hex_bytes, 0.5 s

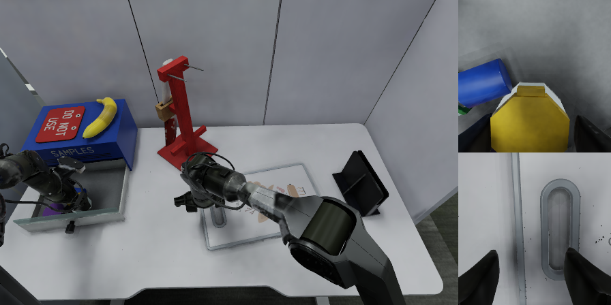R -72 631 323, -3 99 16, 98 0 20, 48. L -454 659 348, 4 99 9, 92 0 -39, 62. Camera 699, -1 78 63, 100 2 0

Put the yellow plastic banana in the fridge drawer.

80080080080080080080A85880856481E8357F0618
